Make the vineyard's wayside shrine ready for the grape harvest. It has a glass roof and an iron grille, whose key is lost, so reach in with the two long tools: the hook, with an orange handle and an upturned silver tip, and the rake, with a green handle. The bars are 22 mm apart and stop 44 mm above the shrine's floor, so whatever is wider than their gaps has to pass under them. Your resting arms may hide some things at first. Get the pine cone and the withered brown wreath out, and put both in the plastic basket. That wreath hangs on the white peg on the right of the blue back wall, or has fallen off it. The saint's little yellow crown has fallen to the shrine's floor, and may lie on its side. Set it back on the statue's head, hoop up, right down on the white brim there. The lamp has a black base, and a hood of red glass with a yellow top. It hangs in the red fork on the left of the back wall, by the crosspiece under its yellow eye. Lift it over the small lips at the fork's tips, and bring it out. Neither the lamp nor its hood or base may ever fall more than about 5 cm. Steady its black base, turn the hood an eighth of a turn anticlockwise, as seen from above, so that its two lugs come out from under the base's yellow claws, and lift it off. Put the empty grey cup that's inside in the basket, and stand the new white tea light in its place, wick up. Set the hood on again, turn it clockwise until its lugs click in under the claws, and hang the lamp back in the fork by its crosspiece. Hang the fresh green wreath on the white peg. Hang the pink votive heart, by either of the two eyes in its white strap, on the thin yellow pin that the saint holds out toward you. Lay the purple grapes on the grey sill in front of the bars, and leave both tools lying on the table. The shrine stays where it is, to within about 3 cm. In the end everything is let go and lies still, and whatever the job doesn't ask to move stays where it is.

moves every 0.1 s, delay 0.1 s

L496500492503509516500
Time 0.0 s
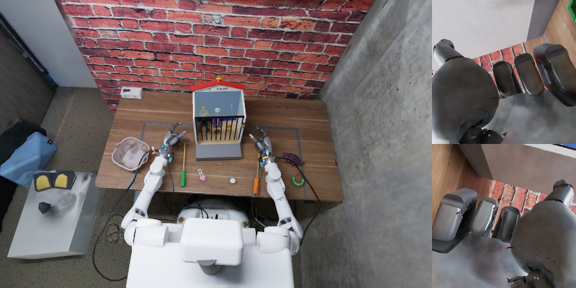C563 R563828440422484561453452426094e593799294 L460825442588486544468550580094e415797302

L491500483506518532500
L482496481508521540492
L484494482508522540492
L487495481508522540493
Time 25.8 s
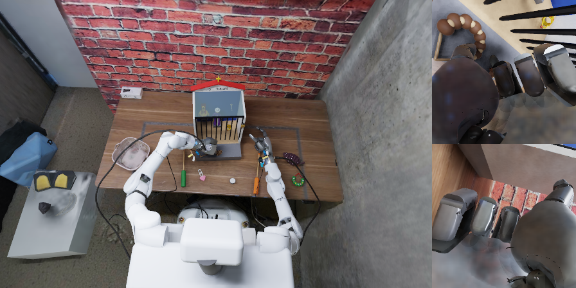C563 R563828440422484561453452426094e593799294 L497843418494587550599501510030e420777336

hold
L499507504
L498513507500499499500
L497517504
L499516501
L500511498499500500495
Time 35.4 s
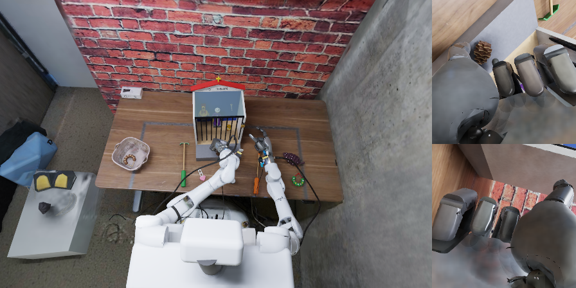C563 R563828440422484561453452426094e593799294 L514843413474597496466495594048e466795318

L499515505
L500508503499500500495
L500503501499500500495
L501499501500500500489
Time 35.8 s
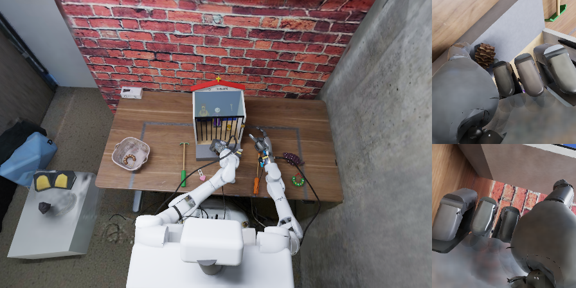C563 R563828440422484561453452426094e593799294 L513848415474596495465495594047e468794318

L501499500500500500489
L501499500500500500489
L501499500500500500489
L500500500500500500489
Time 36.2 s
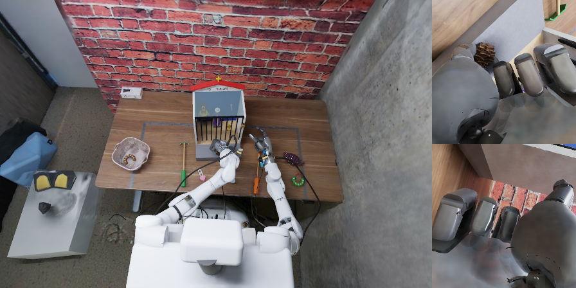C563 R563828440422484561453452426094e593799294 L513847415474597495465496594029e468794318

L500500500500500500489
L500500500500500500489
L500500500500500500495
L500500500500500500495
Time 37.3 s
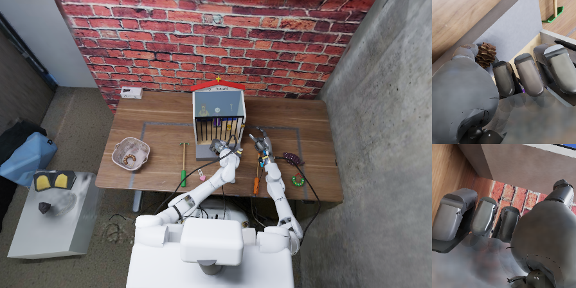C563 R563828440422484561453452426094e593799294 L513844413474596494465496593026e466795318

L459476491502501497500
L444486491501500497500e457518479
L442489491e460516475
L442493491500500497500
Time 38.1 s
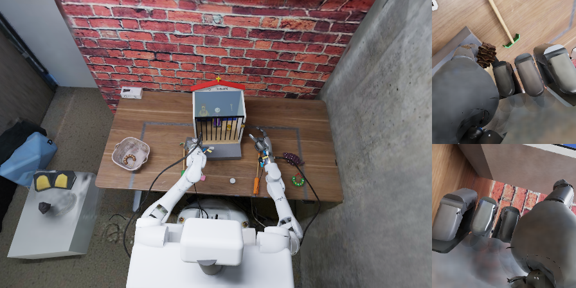C563 R563828440422484561453452426094e593799294 L476832409483598496467498594026e435802307

L436498498501500498500e462497474
L435499497501499498500
L436499497501499498500
L436498497502499498500
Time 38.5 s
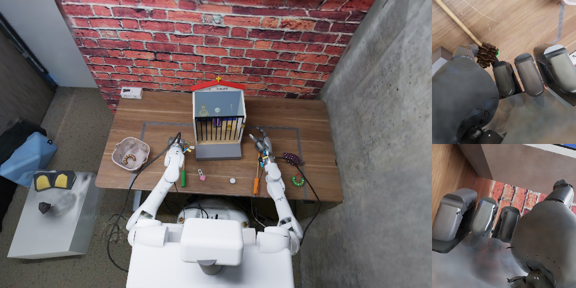C563 R563828440422484561453452426094e593799294 L454831409488599497468499595026e420800299

L435498497502499498500
R505499492502491484500 L435499496501499498500
R510498483504481468500 L434499496500499498500
R518495482506477460493 L434499496500499498500
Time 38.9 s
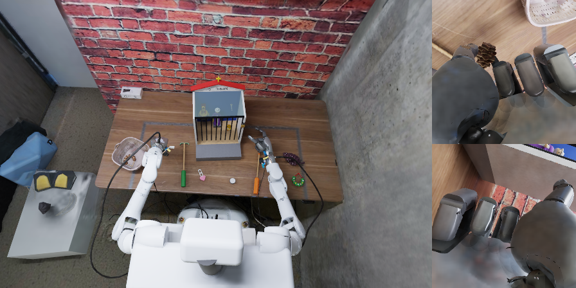C563 R563829437416495553453459422094e597796294 L432831409494600499469500595026e407795291

R515494482506477459493 L433499497501498499500
R512495481506477460494 L434500497501498498500
R512495480505476460500 L436501496500499498500e476479488
R512495480505476460495 L438507496500499499500e478479491
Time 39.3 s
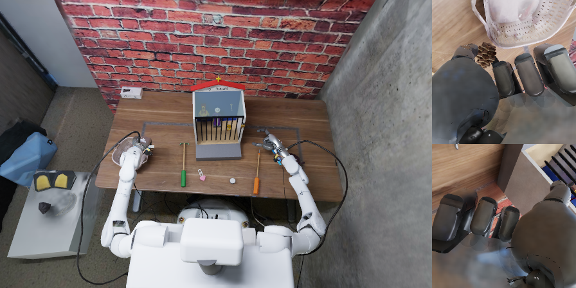C563 R568828429414544525466487407085e614781296 L410831409499600499469500595026e399790285

R512492481506477460500 L440513497500499500500
R511493481506477461495 L451526496
R511494480506476461500 L458533496
R509496478509476461495 L473537496
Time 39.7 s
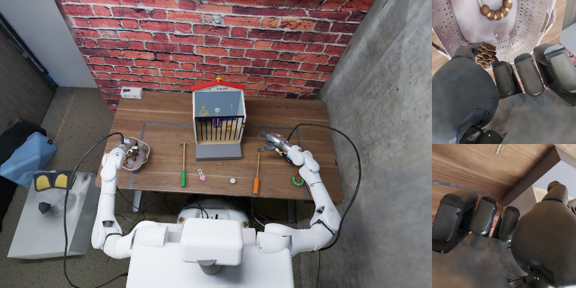C563 R572827421441580506492502400078e623768299 L391835410500600500469500595026e393784284

R507497477512475462500 L482537497
R503503471515474465495 L493535499
R502507467517474466500 L498533499
R498514462521473469495 L502521499500501499526
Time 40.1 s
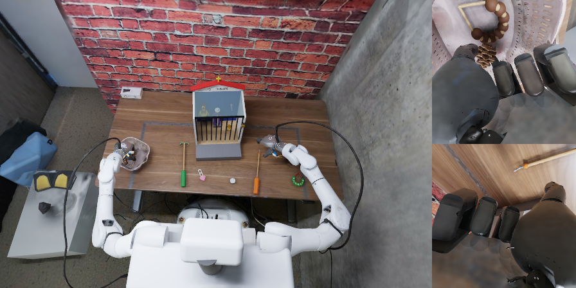C563 R576827411496599511534511407070e628756296 L383850410499600500468500595026e393784285

R495518458523472472500e512475466 L502508499500501499526
R493523453524471475500e509481461 L503479501500500500514
R492525452525471477500 L505458501
R492527450527469476494 L510446503503500497500
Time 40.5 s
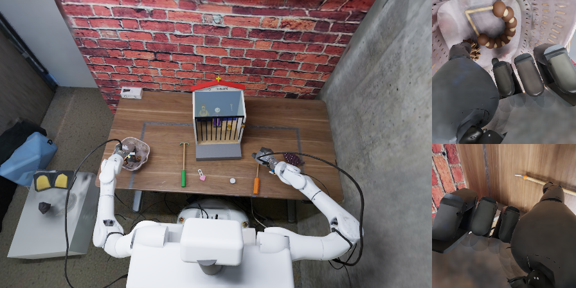C563 R575831399523587544570517430065e632748284 L384850409501600498468502595045e394785285

R490528444531464474494e500510446 L514447502504500494500
R487533438534460471495e499518443 L529464500506501485500e499500489
R486539431535458470500e497524444 L542478500509501477500e506508486
R490546442525469478500e493533454 L547494496509501473496
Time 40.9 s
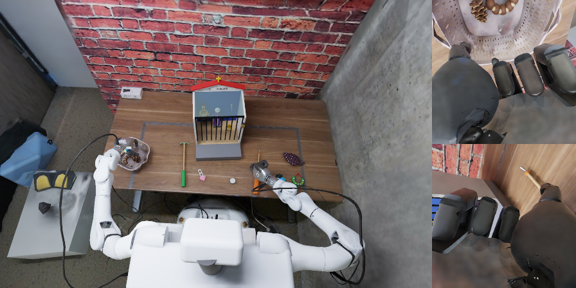C563 R573838388524561575591512461057e631751272 L394832410517598505469501595045e393784282

R492552455515479486500e488542463 L548499495510501472500
R494540472504490494500e489534475 L548500496510500471500
R498515492 L549502496509500471500
R500495505 L549501496509501471500
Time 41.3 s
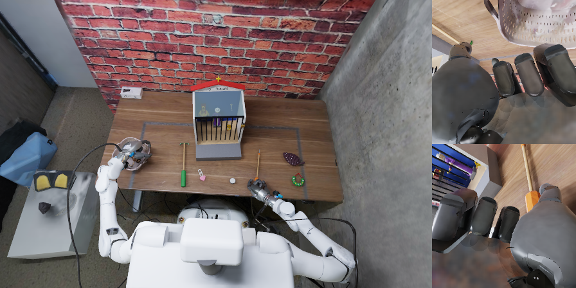C563 R571853375514545588599500485056e628763260 L414829408555582516472500596044e400792277

R500497503 L551501496510501470500
Re495510489 L552502497510501470495
Re494512487 L553502498509501470495
L532502500505500482500
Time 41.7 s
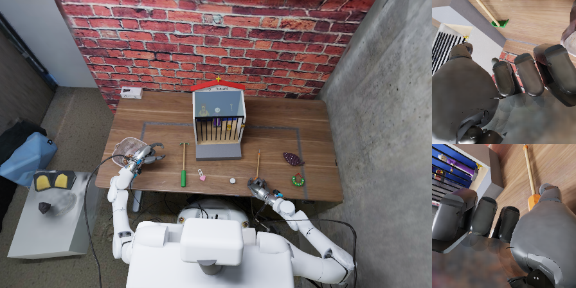C563 R571852376513545589599500485056e627764258 L432828406581555523473500596041e410799276

L512503501501500494500
L500498502e496498500
L499498501
hold
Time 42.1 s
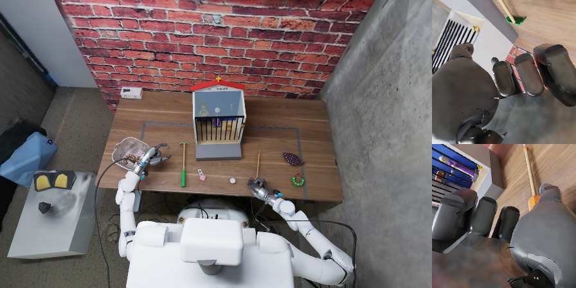C563 R571851376514544589599500485056e626765257 L440829406588540524473500596039e415802278

hold
hold
hold
hold
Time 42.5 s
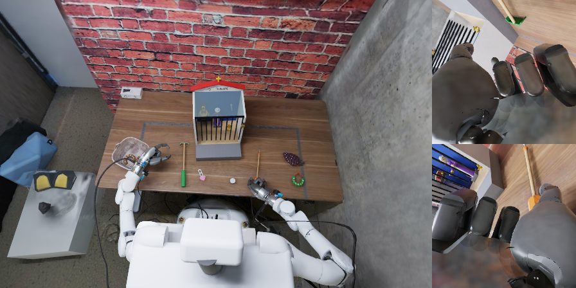C563 R571851376514544589599500485056e626766256 L440829406588540524474500596038e415801278

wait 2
R498510500
R497520500501501500500
R497522500
R498518500
R500508502500500500460
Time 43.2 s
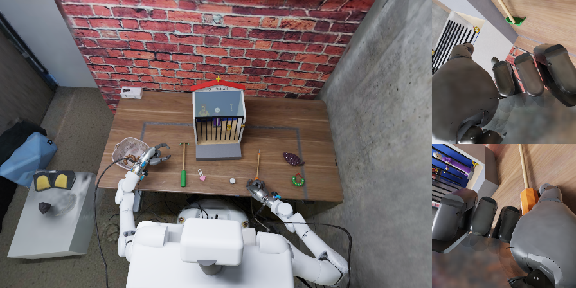C563 R570857375514544589599500484056e624771256 L440829406588540524474500596038e415801278

R500503501500500500460
R500500501500500500471
R500501500500500500478
R500500500500500500478
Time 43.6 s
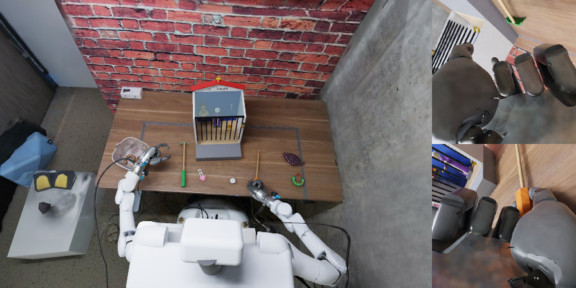C563 R570859376514544589599500484025e623772256 L440829406588540524474500596038e415801278

R500500500500500500478
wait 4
R499482498
R498464496
R483456494499497500490
R470461491497495500490
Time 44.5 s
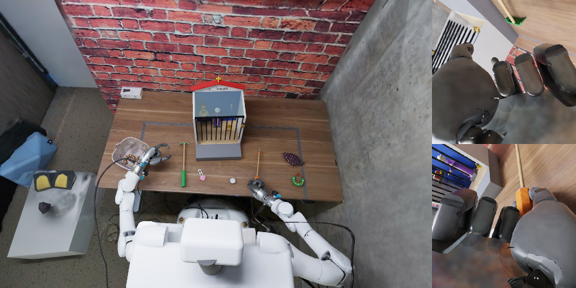C563 R569851375514544588599500484025e626766256 L440829406588540524474500596038e415801278

R458468488495494500490e504490500
R454471489495494500490e500501502
R451471490495494501490
R452469493495494501490
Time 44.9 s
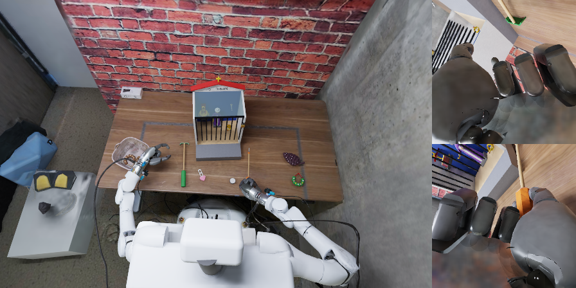C563 R553841370508552585600499491025e628762258 L440829406588540524474500596038e415801278

R451470493495494500490e497513520
R450471493496494500490e493522522
R450473501496497501490
R452477508496499501490
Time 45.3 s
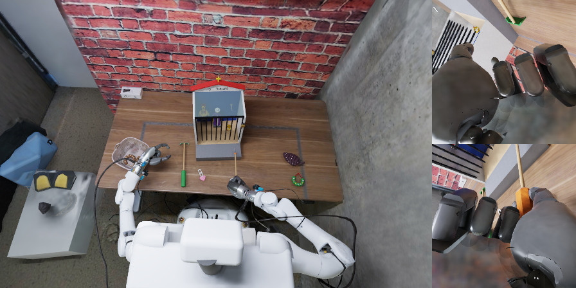C563 R535832367503559580600499498025e626767267 L440829406588540524474500596038e415801278

R456482517496502501490
R458486522496503501490
R461489526496505501490
R463491526496506501490
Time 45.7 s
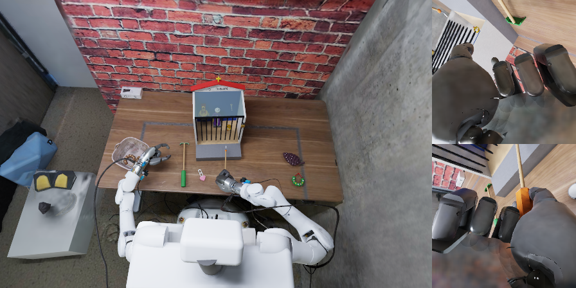C563 R521828372505565576600499494025e617782281 L440829406588540524474500596038e415801278

R476493516498503501490
R489495506e492502512
hold
hold
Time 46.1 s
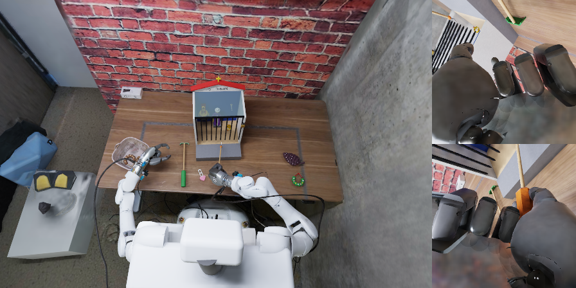C563 R512825379508568573599499490025e606791293 L440829406588540524474500596038e415801278

hold
hold
R497497514497504501490
R494495528493507501490
R490490537493509501490
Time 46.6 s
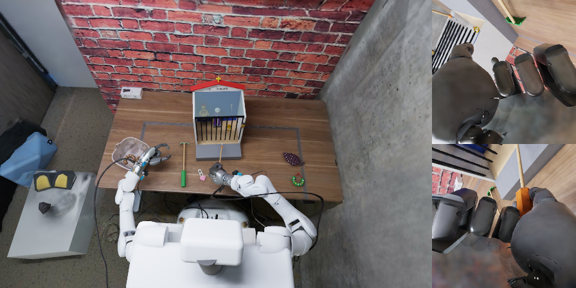C563 R512826381511570570599499486025e604791296 L440829406588540524474500596038e415801278

R488489537493509501490e474495543
R489492532493508501490e482490538
R493494530494507501490
R494496527495507502490
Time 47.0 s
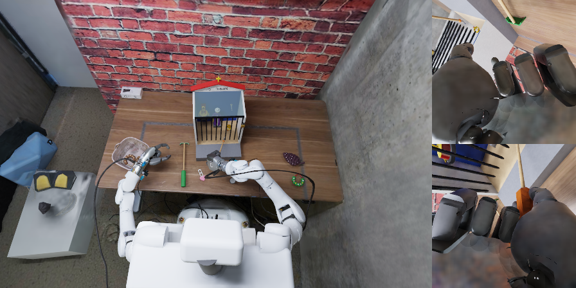C563 R510823395518577561597498474025e594791311 L440829406588540524474500596038e415801278

R494497525495507502490
R494498524494507502490e487490522
R494497524494507502490e488488523
R497497515497504501490
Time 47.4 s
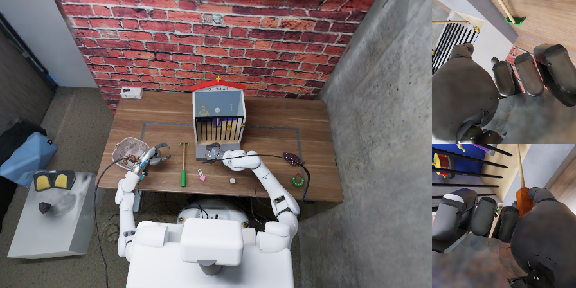C563 R508823404521583552593499464025e589789319 L440829406588540524474500596038e415801278

R497498505
R498500499
R498499499
R498499500
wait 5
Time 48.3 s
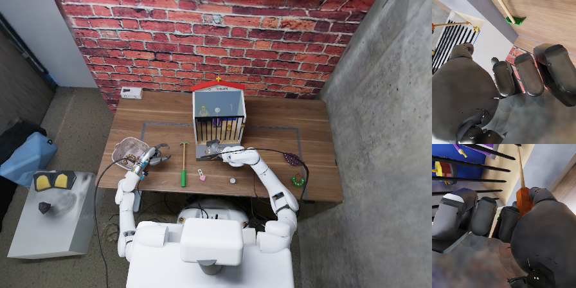C563 R508822407522583551593499462025e588787322 L440829406588540524474500596038e415801278

R501503505
R503505510
R505505512
R506504512
R506502512
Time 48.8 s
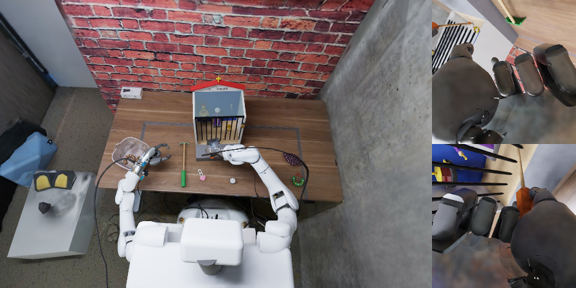C563 R509823410521584551593499462025e587786323 L440829406588540524474500596038e415801278

R506501512
R506500513
R506501513
R505503510501500499490
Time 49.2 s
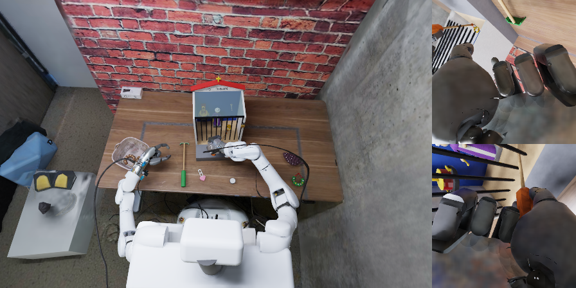C563 R510824414521584551593499463025e588784325 L440829406588540524474500596038e415801278

R504504507503500498490
R502507501505500498490
R501510497507501497490
R499513493507500497490
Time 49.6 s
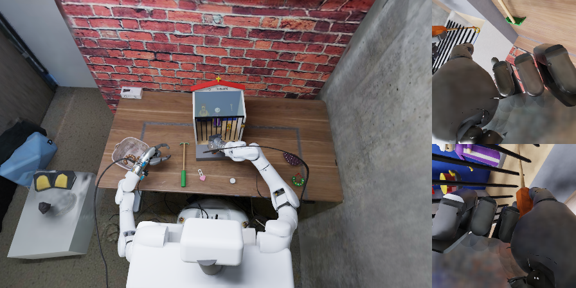C563 R511825418523580555593499462025e588784324 L440829406588540524474500596038e415801278

R498513491506499497490e508507487
R500512492507500497490
R500512493507500497490
R499514493507500498490
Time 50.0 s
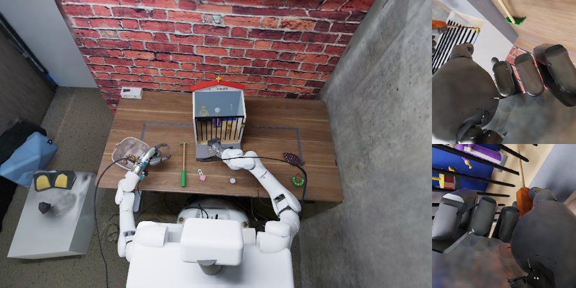C563 R511829416527573563592499462025e590788319 L440829406588540524474500596038e415801278

R500514494507500498490
R500514495508500497490
R500514495508500497490
R500513497508500497490
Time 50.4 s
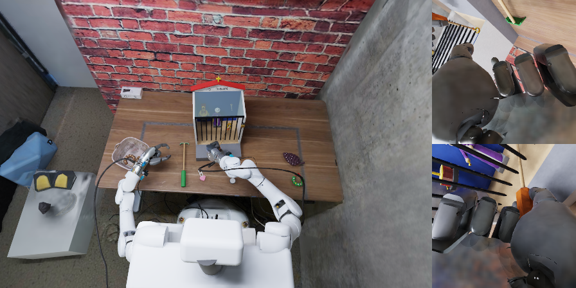C563 R510833415529564571592500462025e592791314 L440829406588540524474500596038e415801278

R502514499509500496490
R503511504509500496490
R504510506508499497490
R506506510506500497490
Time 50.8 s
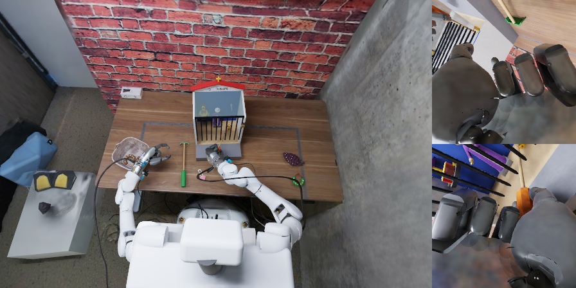C563 R510836416532553578593500462025e592793310 L440829406588540524474500596038e415801278

R507504511505500497490
R504501507503500499490
R502499503
R503500501
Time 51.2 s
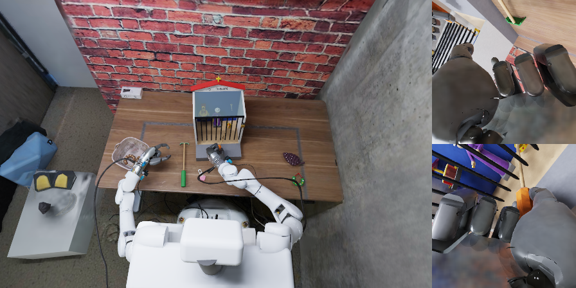C563 R512838419533548581593500462025e593793310 L440829406588540524474500596038e415801278

R503500501
R503500501
hold
hold
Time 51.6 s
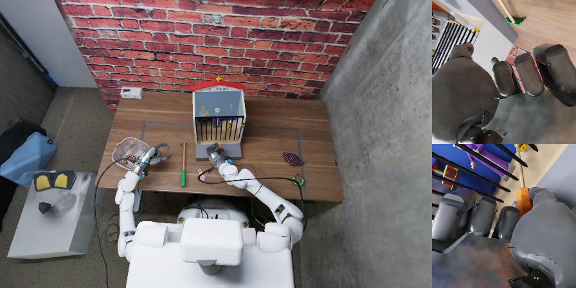C563 R512838419533548581593500462025e593792310 L440829406588540524474500596038e415801278

hold
hold
hold
hold
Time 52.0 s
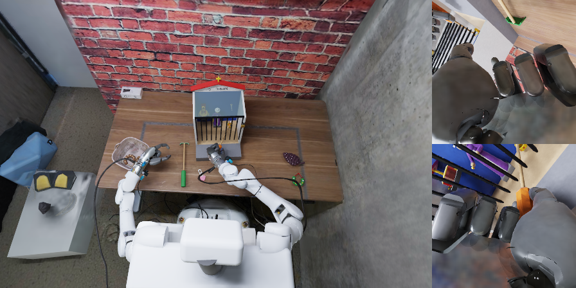C563 R512838419533548581593500462025e593793309 L440829406588540524474500596038e415801278

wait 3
R499505498502500499490
R499511497504500499490
R498515487503498499490
R499514479501495498490
R500508472500488499490
